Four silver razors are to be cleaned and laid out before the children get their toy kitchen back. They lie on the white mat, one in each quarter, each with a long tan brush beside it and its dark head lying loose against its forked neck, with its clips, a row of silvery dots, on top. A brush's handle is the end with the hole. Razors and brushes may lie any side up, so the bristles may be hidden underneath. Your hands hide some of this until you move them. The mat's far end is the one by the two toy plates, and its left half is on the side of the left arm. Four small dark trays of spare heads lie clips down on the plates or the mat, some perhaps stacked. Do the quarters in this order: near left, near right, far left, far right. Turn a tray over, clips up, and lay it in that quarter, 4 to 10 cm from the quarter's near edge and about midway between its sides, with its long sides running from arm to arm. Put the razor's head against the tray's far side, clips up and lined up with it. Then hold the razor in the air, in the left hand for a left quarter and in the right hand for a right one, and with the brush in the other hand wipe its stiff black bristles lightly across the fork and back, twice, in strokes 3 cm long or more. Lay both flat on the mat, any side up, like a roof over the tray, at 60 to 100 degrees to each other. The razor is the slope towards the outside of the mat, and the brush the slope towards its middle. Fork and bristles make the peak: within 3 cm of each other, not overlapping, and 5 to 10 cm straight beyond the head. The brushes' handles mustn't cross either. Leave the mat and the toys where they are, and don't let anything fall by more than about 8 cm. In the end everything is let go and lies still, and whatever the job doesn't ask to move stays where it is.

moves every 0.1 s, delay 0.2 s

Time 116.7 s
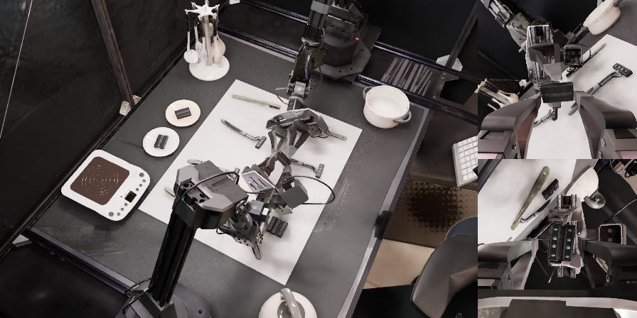C556 R525727401478527406438571535043 L525727402535513593438429533040

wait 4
R500501501500500500460
R500501501500500500460
R499502501500500500471 L501499500
R499501501500500500473
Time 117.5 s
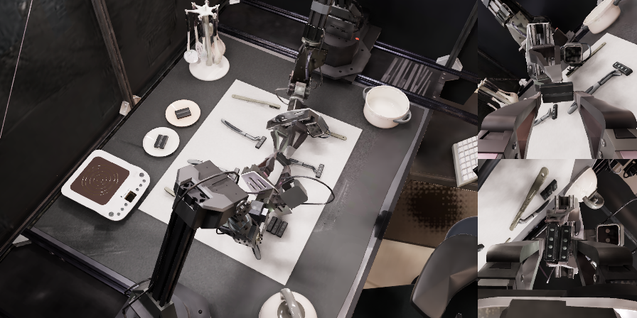C556 R525727400479527406438571534027 L524727402535513593438429533040

R499502502501500500473 L501499500
R500502501501500500473
R499502501
R499501501 L502498500
L501498500
R499501501
hold
R499502501
R499501501
L501499500
hold
hold
hold
R500502501
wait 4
L501499500500500500516
L501499500500500500516
L501500500500500500513
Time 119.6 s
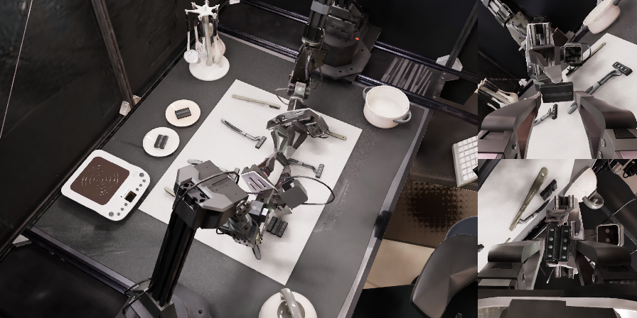C556 R526727400479527406438571534027 L524727402535513593438429533041

R499498500 L496500502
R500497499 L496499503
R500498499 L497500503
L497501502
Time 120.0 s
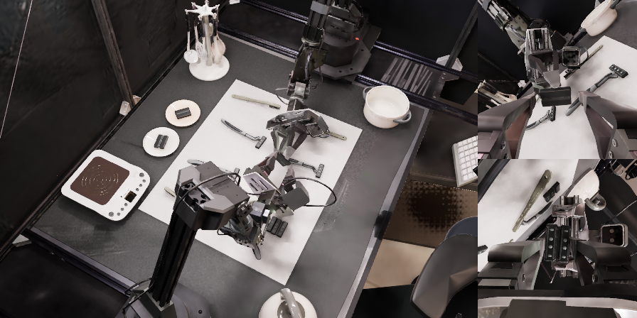C556 R525728401479528406438570535027 L526727401536513592438429534054

R503501509502501499490 L495499493498501500500
R505502518505502498490 L492499484497502501500
R509503521512502500490 L488499481496502503500
R512502520517501503490 L487500482495503505500
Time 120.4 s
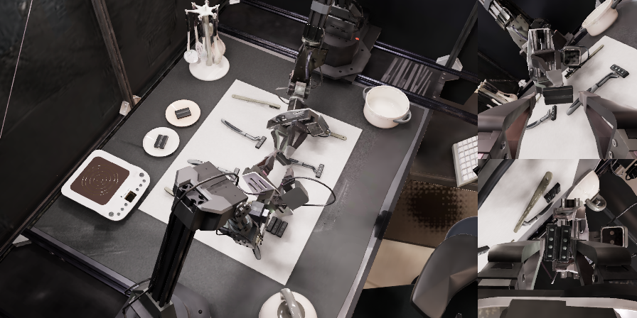C556 R526729404478531407439570537027 L524726399536514592438429535054

R516496514519499505490 L489493500497503510487
R520490507518497506490 L491486517500502514487
R520490506518496506490 L489480530504500516482
R518491505516496505490 L492476534506501516488
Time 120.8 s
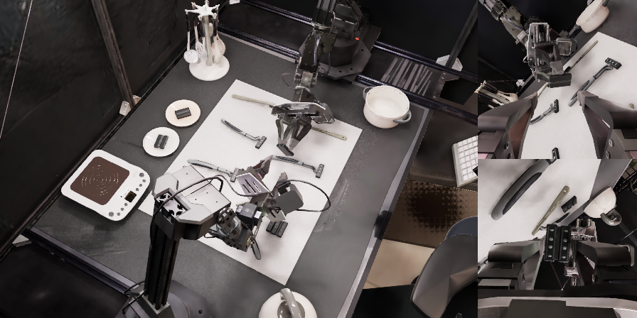C556 R530729410475549416436557552027 L520723398537521590448424539043

R512492500510497504490 L497482524504501511494
R510494499510497502490 L497480525505501511495
R511495499511496502490 L499477528506502514495
R510495498509496502490 L498479525506501511500
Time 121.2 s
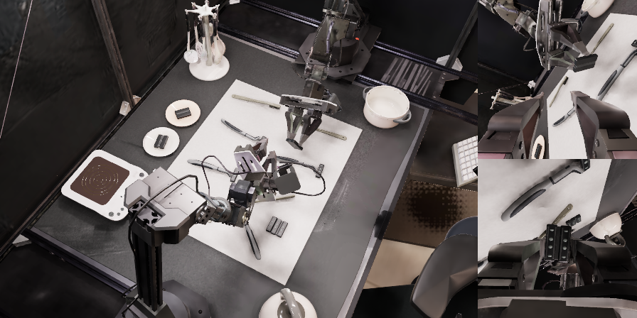C556 R535729413476562426432544559027 L517717407535522591463414535031

R511495498510496501490 L498475524507500510500
R513496499512495501490 L500470525510501512500
R512496498511495501490 L500472522509501509500
R512499499513495499490 L500488515504500505500
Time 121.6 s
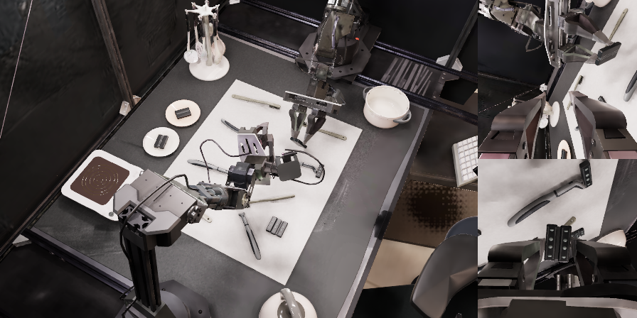C556 R538730416478573435429534562027 L516708415533519593478406527028

R514503501516495498490 L502501508500500502500
R517503503519494497490 L503504504
R518501502520493497490 L503504504
R518500502520493496490 L502503503
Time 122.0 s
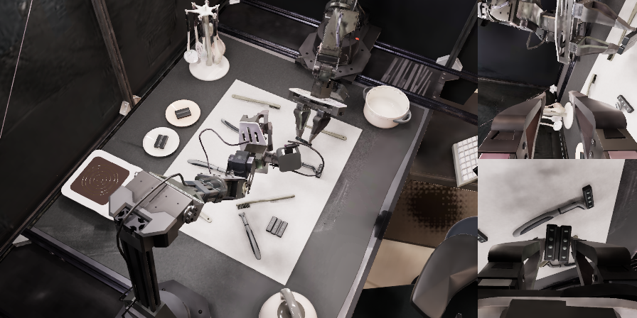C556 R542731418482585450426522564027 L516706418532518593483405524028

R517499502520493495490 L501502504
R517500500519492495490 L502501504
R516500499519492494490 L502502503
R514502498518492494490 L502501503
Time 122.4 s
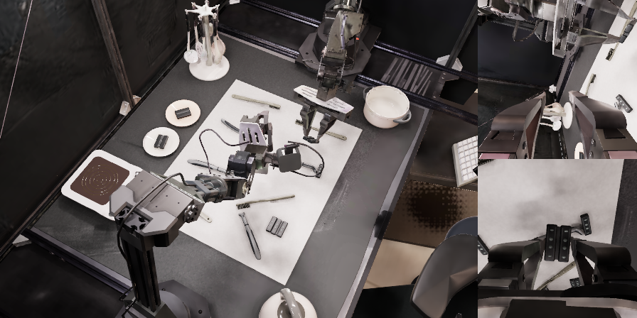C556 R547732420490595472422511562027 L516706418532518593483405525028

R513504498517493494490 L500501502
R513505498516493493490 L500500501
R512505498516493493490
R512505497515494493490
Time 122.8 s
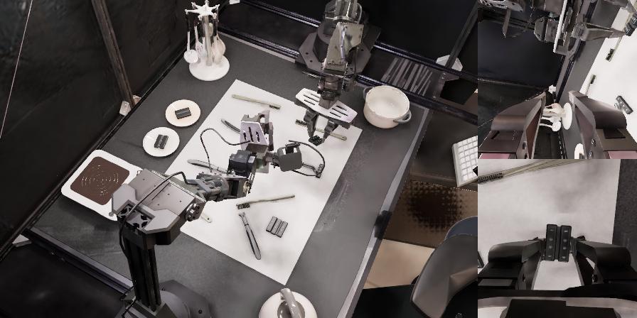C556 R550735422500600493418504558027 L516707419532518593483405525028

R512505497514494493490
R511504496512494493490
R510503497510494494490
R508503496509495495490
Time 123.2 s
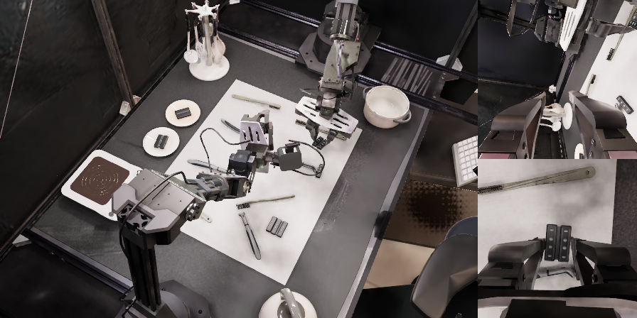C556 R553738422508599512415501553027 L516707419532518593483405525028

R508503495509495495490
R505506494506496496490
R505507494504497497490
R503506494502497499490
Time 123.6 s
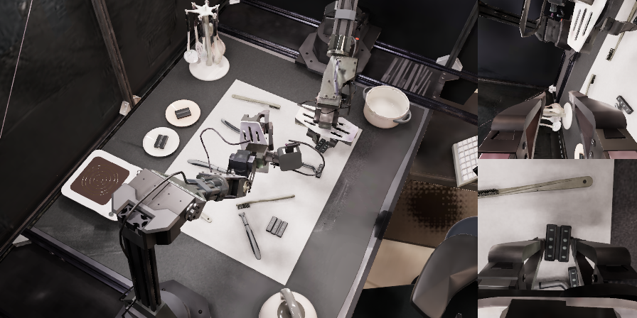C556 R555742422514596523413500550027 L516707419532518593483405525028

R502503494
R502501495501498499490
R503502495
R503502495501498499490
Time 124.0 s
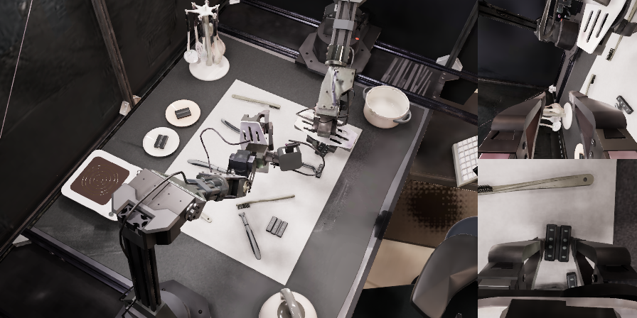C556 R555745422515595526413500549027 L516707419532518593483405525028

R502503495
R502502495501499500490
R502501496
R502501496
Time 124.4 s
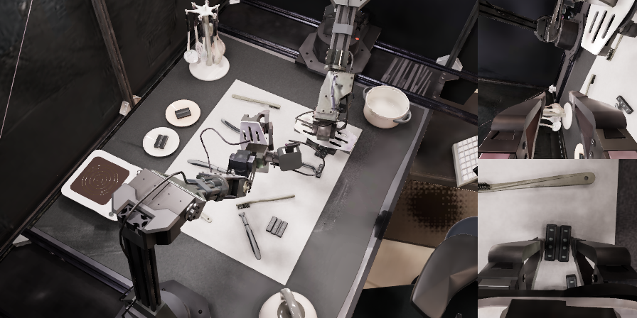C556 R555746421515595528412500548027 L516707419532518593483405525028

R502501496
R502501496
R502501496
R502500496
R502500496
R503501496
R502500496
R502500496
R502501496
R503501496
R503501496
R503500497
R502500496499499500515
R502500496499499500515
R502500497500499500512
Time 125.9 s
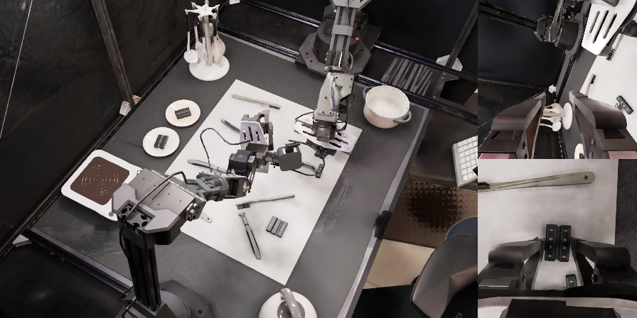C556 R555746421515595528412500548028 L516707419532518593483405525028

R502498498
R501498499
R501498499
R501498499
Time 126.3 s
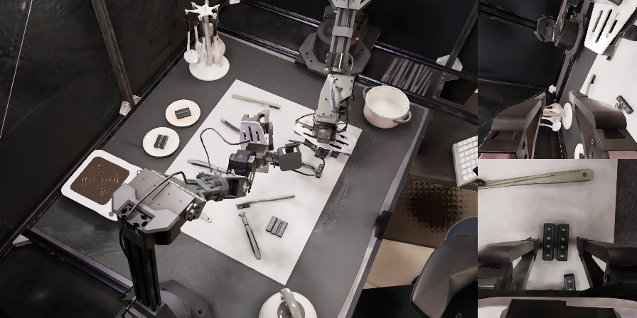C556 R555747421515595528412500548040 L516707419532518593483405525028

R501487499497499500500
R501478499494499500500
R501475495492505501500
R500479493493512501500
R499487492495518500500
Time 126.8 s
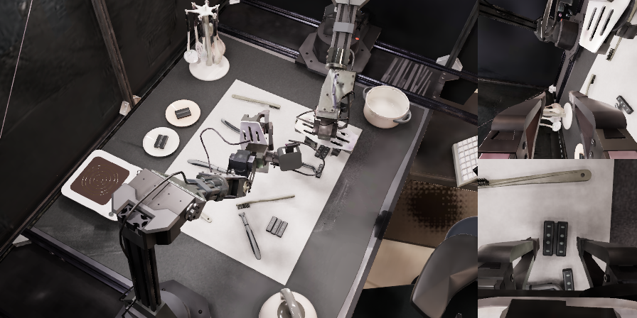C556 R555742419515596523413502549040 L516707419532518593483405525028

R496492492497521500500
R495496494498523500506
R494497496498524500506
R495496494498524500506
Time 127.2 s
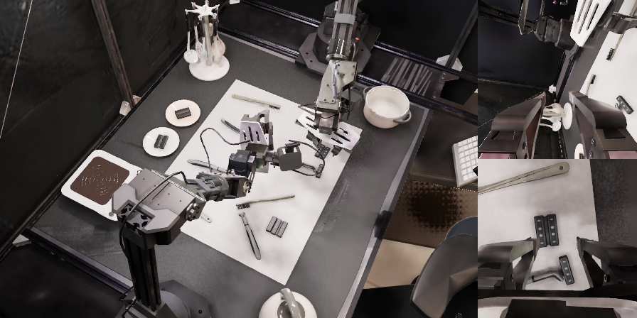C556 R556740416518597517426502567043 L516707419532518593483405525028

R495496494498524500500
R494496494498523500500
R494496493497524500500
R494496494497524500505
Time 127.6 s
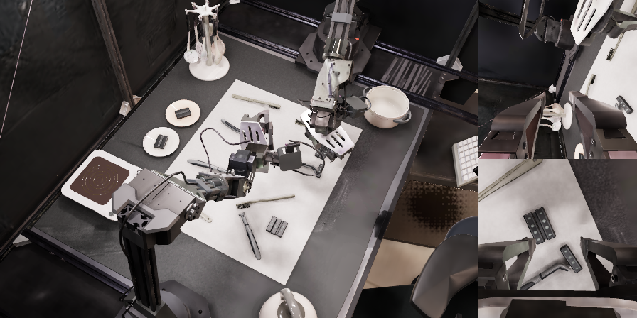C556 R555740413521597510448503585048 L516707419532518593483405525028

R495496494498524500505
R495496494498523500500
R495496494497524500500
R494496494497524500500
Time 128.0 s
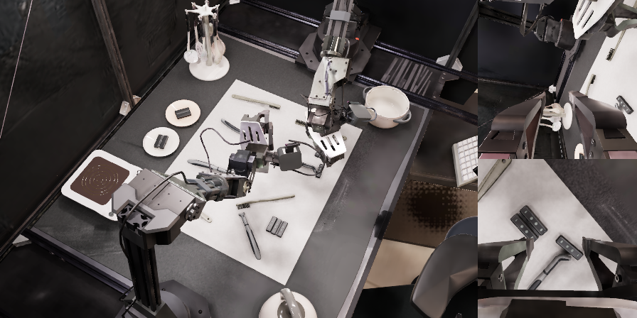C556 R554740410521598502474504597053 L516707419532518593483405525028

R494496494497524500500
R494495494498524500500
R494494495498524500500
R494495495498524500500
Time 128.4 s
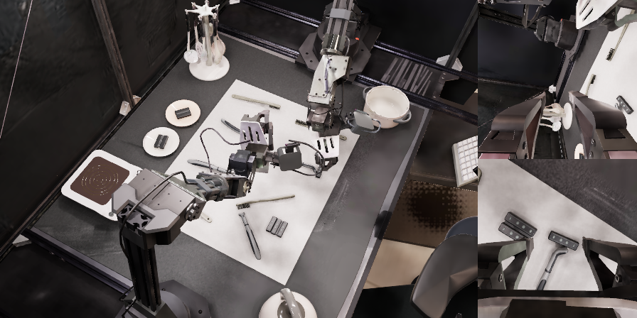C556 R553740407519598494503506600053 L516707419532518593483405525028

R494495495498524500500
R496503497500518500500
R497508499502512499500
R499512500503507498500
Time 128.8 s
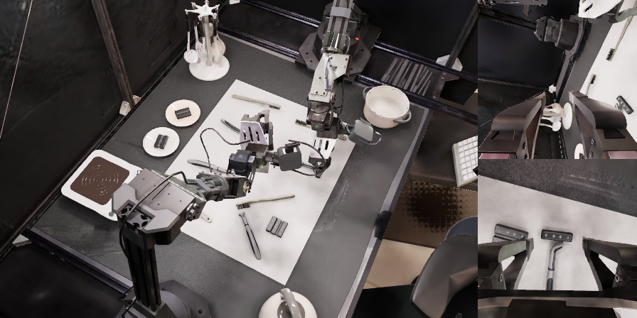C556 R552740405516598489530506595053 L516707419532518593483405525028

R499510501502504498500
R498506498501503499500
R498506498
R499506498501502499500
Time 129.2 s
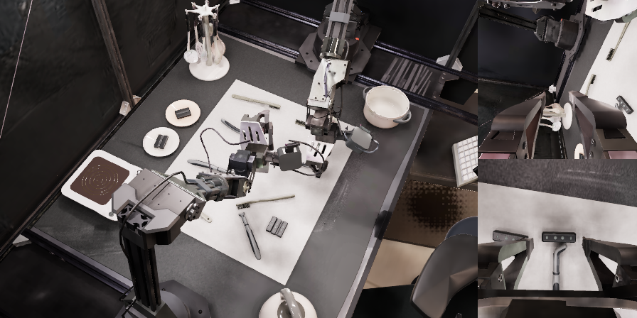C556 R552743406517598492535502594053 L516707419532518593483405525028

R498506498
R498507498501502499500
R498505497
R498502498
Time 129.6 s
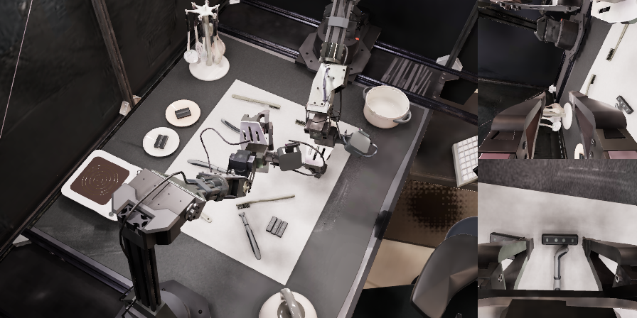C556 R552746406518598494536500593053 L516707419532518593483405525028

R497499497
R498499498
R498498498
R498498498
R498498498
R498498498
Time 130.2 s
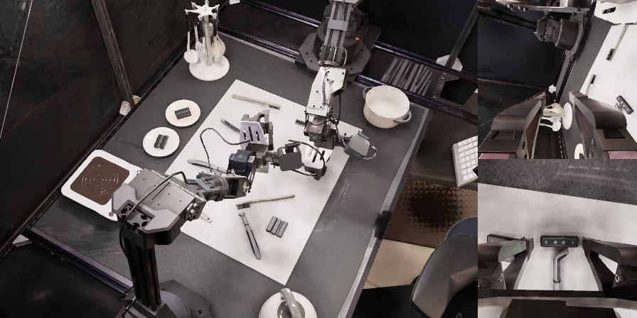C556 R552747406518598494536499593053 L516707419532518593483405525028

R498499499
R498499499
hold
hold
hold
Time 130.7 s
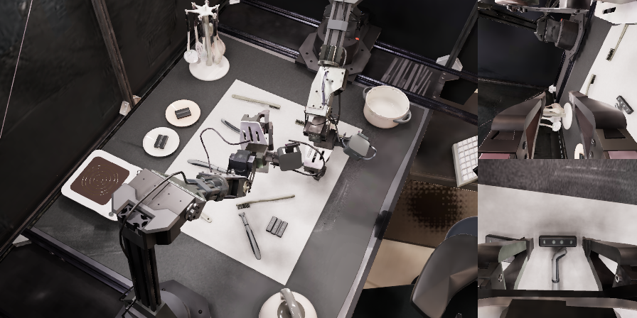C556 R552747405518598493537500593053 L516707419532518593483405525028

hold
R501500501500500500460
R501499500500500500460
R500500501500500500460
R500500500500500500460
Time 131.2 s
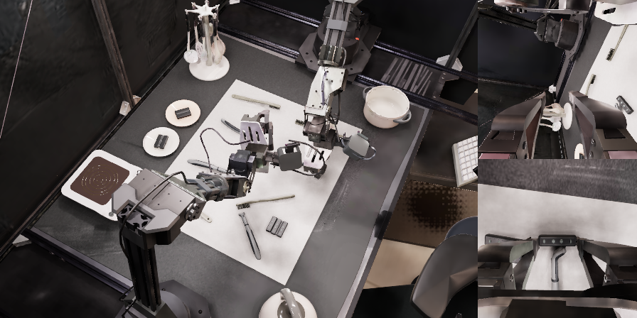C556 R552747405518598493537500593040 L516707419532518593483405525028

R501500500500500500460
R501490499498499501490
R503481498496499502490
R500474504493501502490
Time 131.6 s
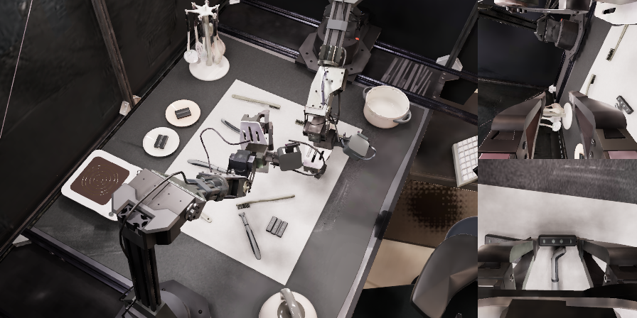C556 R552747405518598493537500593040 L516707419532518593483405525028

R498475511493503502490
R495484524495506501490
R492494536497509500490
R491500540499510500490
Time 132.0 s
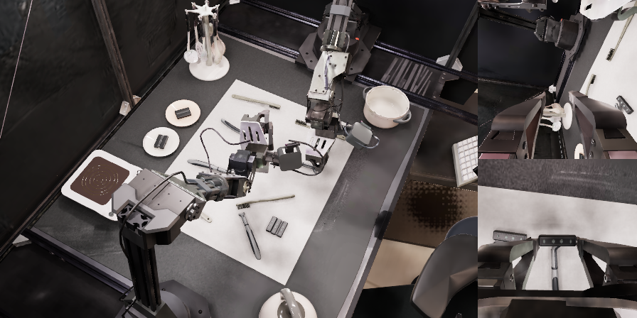C556 R551738407515598484539509591040 L516707419532518593483405525028

R493505539501509499490
R497508535503507498490
R500509527504505498490
R501513515504503498490
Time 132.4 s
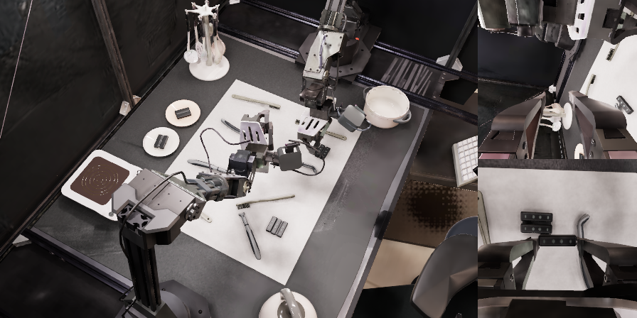C556 R548738420514597482549509587040 L516707419532518593483405525028

R502518508505501498490
R502519506505500498490
R502518506505500498490
R500516504505500499490
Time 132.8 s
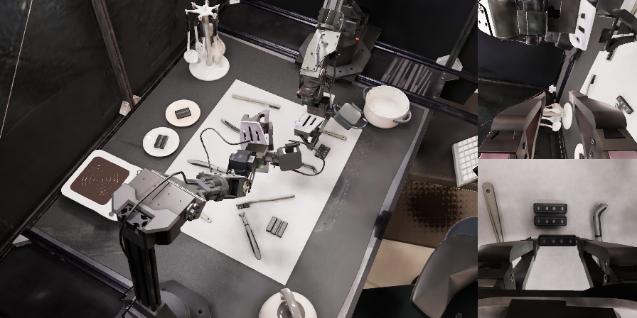C556 R549742423515598485551505586040 L516707419532518593483405525028

R501515504504500499490
R500510502503500499490
R501507500
R502505499501499500490
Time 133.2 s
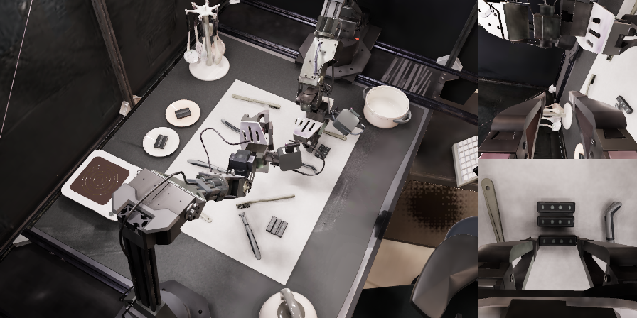C556 R549745424516598489551501586040 L516707419532518593483405525028

R504504499501498500490
R505504498
R506504498
R507503497501497500490
R507504498501497500490
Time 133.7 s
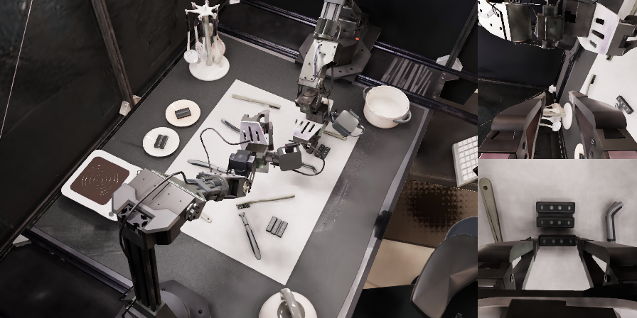C556 R549746423517598489551501586040 L516707419532518593483405525028

R505503499
R504504500
R504504500
R504504500
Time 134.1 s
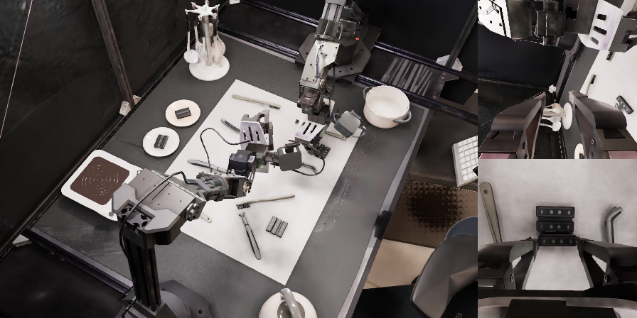C556 R550746423517598489550501586040 L516707419532518593483405525028

R504503499
R503502500
hold
hold
hold
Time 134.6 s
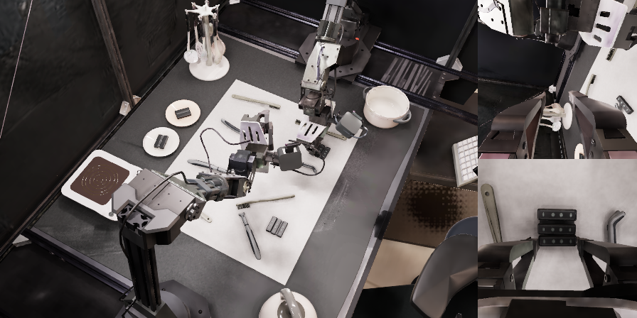C556 R551747423517598490549500587040 L516707419532518593483405525028

hold
hold
R500500500500500500515
R500500500500500500515
R500500500500500500512
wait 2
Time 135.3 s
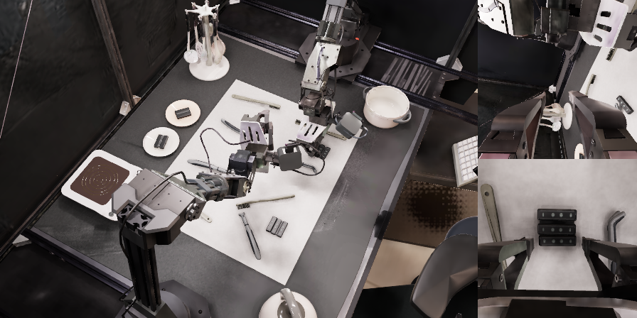C556 R551747423517598490549500587054 L516707419532518593483405525028

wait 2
R498492501498499502500
R497483502495497504500
R499480516496494509480
R501483531498491513480
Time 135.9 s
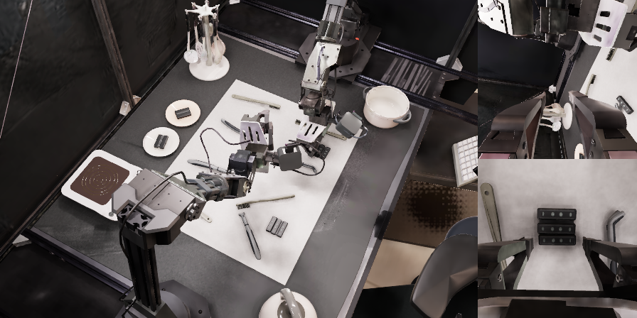C556 R550745422515598488548503588054 L516707419532518593483405525028

R504492539502492513482
R505498539503496510491
R505502534503498507495
R504503525503499505500
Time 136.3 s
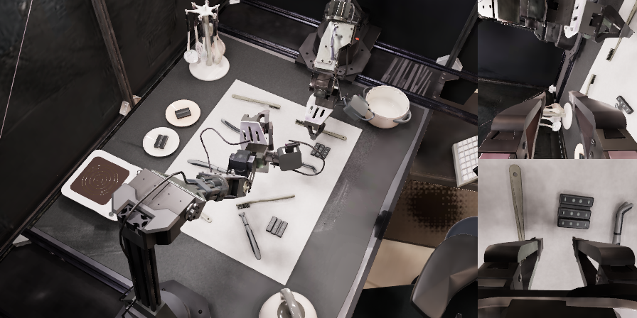C556 R551740433502599488539510592027 L516707419532518593483405525028

R503509517504500502500
R503513511505501500500
R503516510506502498500
R503514509505502498500
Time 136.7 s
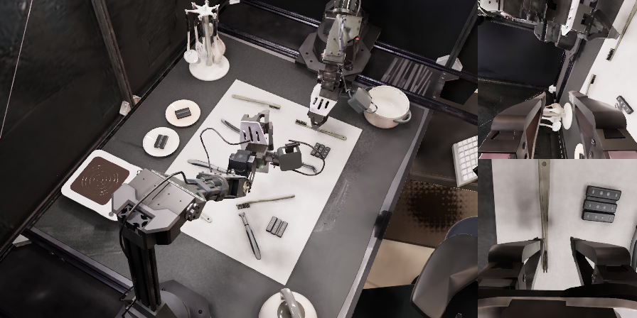C556 R551741438498600491538509592027 L516707419532518593483405525028

R502512507504502499500
R501511506504502499500
R501512506505501499500
R501512505505501499500
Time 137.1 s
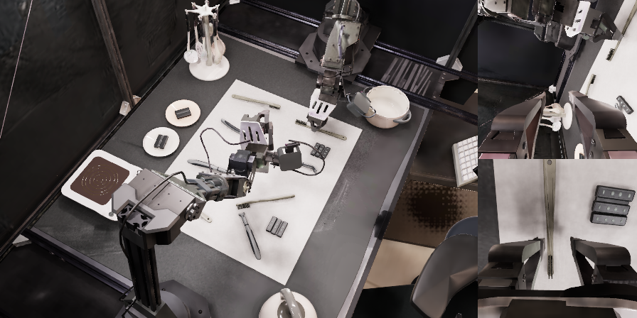C556 R552745439499600495539505592027 L516707419532518593483405525028

R501510503504501499500
R500506501
R500503500
R501503502
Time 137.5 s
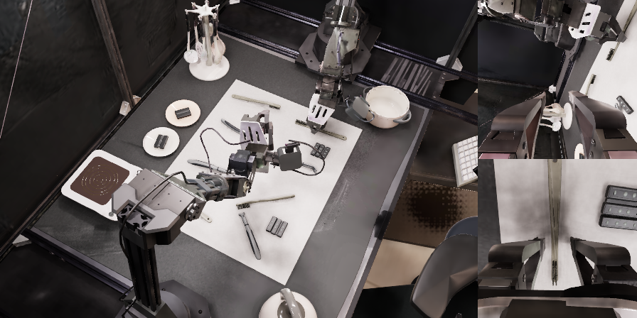C556 R552747440500600499540501592026 L516707419532518593483405525028

R501503502
R500503502
R500503502
R501503502
R500503502
R501503502
R500502502
R500503502
R500502502
R500502502
R501503502501500500474
R501503502501500500474
R501503504501500499487
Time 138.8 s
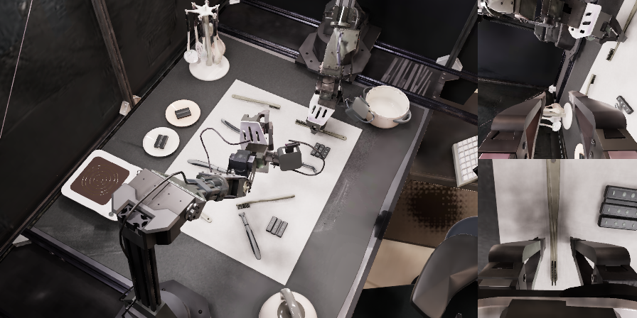C556 R552747439499600499540502592013 L516707419532518593483405525028

R501502504501500499493
R501502504501500499493
R501503504501500499493
R501495506499501500493
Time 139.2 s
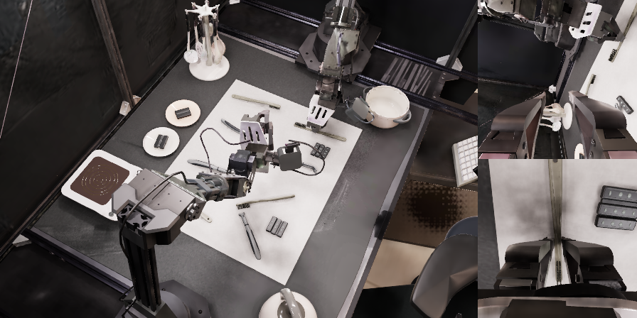C556 R552747439499600498540502592008 L516707419532518593483405525028

R501486506496501501493
R490477503491504502493
R479472499488507503493
R468474496487510503493
R463477494488510503493
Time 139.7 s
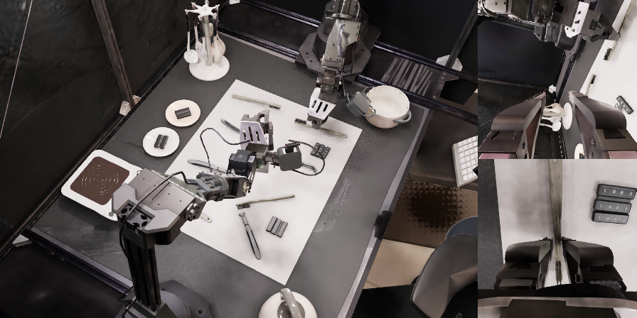C556 R550741439497599490543510590008 L516707419532518593483405525028

R463480493489509503493
R462479491489509503493 L506509500498499501500
R460477489488509503493 L511516501496497501500
R463479490489508503493 L514518501495497501500
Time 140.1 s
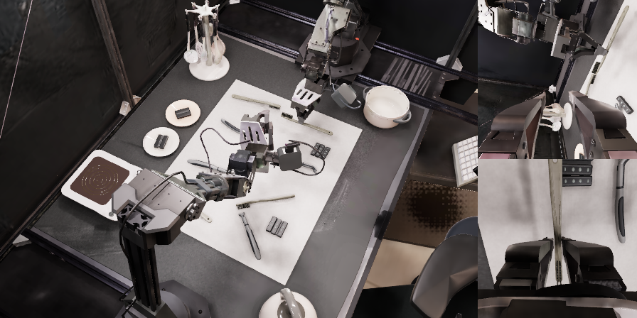C556 R538735437493597478551522583008 L516707419531519593483405525028

R472487492493505502493 L522523501496499505500
R479494492496503502493 L525529503496499509500
R483500493 L527531503496500511500
R487500496 L527528504497501512500
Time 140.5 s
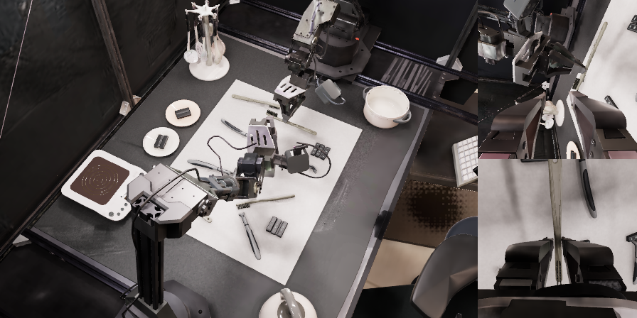C556 R529732434490595471556530577008 L521716420526526593488405530028

R491497498 L524524506498501511500
R494496498 L521520506499501509500
R495496499 L517514504499502507500
R495497499 L513508506501502505500
